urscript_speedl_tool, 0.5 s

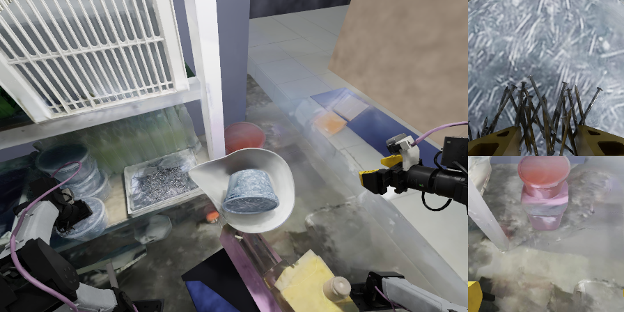R 385 462 339, -39 59 70, 88 1 48, 89. L -576 722 316, -25 93 27, 75 1 66, 33. Camera 836, -1 77 64, 100 1 0

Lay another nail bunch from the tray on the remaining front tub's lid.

speedl(in_tool([0.000, 0.000, 0.000, 0.00, 0.00, 0.00]), a=5) # right
rq_move(12) # right
speedl(in_tool([0.032, 0.076, -0.090, 0.01, 0.15, -0.05]), a=5) # left
rq_move(163) # left
